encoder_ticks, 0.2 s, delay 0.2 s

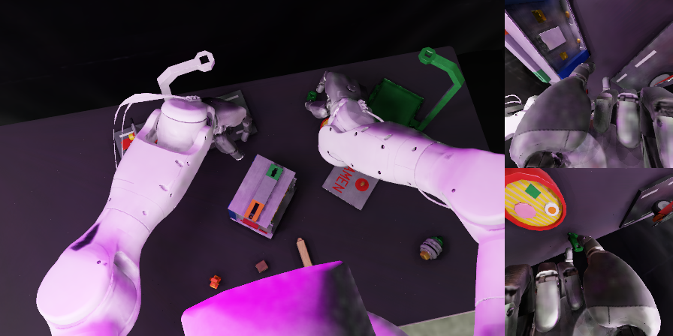R joints 84 -26 -32 60 -43 -33 -34, 619 -208 32, 33 24 -91, -64 77 -3, 23, tips -48 -78 199, -46 -109 198, -28 -77 98, -6 -78 91, 12 -85 82. L joints 72 -11 12 45 -110 31 10, 529 -20 58, -32 -17 -93, 91 -33 -25, 30, tips -47 78 196, -47 116 196, -26 79 99, -6 81 93, 13 87 83. Camera 172 34 1059, 29 -6 -96, -21 -98 0
3003,1752,1680,2728,1558,1668,1664,23,-48,-78,199,-46,-109,198,-28,-77,98,-6,-78,91,12,-85,82,2866,1920,2180,2565,794,2404,2161,30,-47,78,196,-47,116,196,-26,79,99,-6,81,93,13,87,83

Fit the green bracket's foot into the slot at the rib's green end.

2990,1790,1665,2675,1585,1670,1686,9,-45,-84,196,-43,-101,195,-28,-77,98,-6,-78,91,12,-85,82,2866,1920,2180,2565,794,2404,2161,29,-47,78,196,-47,117,196,-26,79,99,-6,81,93,13,87,83
